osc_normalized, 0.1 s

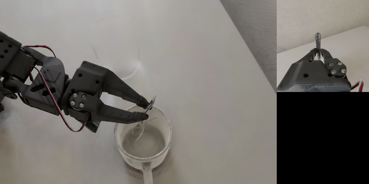R 233 -186 152, 77 -61 -17, -62 -79 0, 8. Camera 199 -298 442, 14 44 -89, 94 -35 -3

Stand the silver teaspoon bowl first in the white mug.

[0.002, -0.002, -0.025, 0.000, 0.000, 0.000, 1.00]
